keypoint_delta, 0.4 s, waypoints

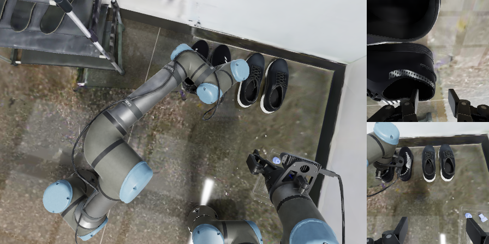R 257 644 -40, 13 88 46, 96 2 -30, 87. L 32 968 275, -51 85 7, -25 -7 -97, 50. Camera 1079, 0 100 10, 100 0 0

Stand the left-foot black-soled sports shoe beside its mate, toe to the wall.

R500500500495501501504501499 L499477490503501505500500496
